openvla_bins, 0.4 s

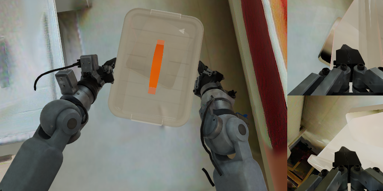R 169 -97 1086, -9 -65 76, -61 64 47, 0. L -86 -107 1096, 38 -56 74, 88 -2 -47, 0. Camera 1258, 0 -19 -98

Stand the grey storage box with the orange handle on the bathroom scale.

137 69 141 129 130 142 0 141 58 142 129 130 143 0
